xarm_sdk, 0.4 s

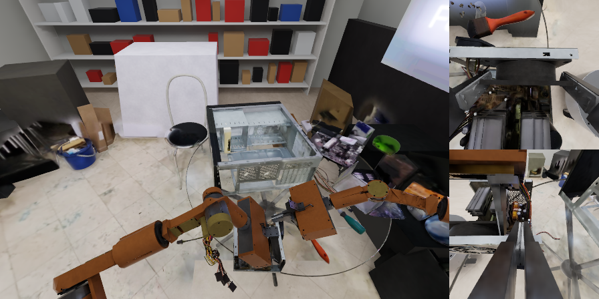R 731 -162 95, 4 82 -57, 100 -4 1, 0. L 659 -138 69, -2 -58 -81, -100 3 0, 80. Base. Camera 402 -1 659, 76 0 -65, 0 -100 0
right.set_servo_cartesian([731.0, -162.5, 95.3, 179.4, -55.5, 88.0])
right.set_gripper_position(0)
left.set_servo_cartesian([658.6, -138.3, 68.9, 179.7, -35.7, -91.7])
left.set_gripper_position(805)
base.move(0.0, 0.0, 0.0)

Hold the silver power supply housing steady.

right.set_servo_cartesian([730.0, -163.1, 93.3, 179.3, -54.8, 88.2])
left.set_servo_cartesian([661.2, -141.0, 69.1, 179.8, -32.2, -91.4])
left.set_gripper_position(747)
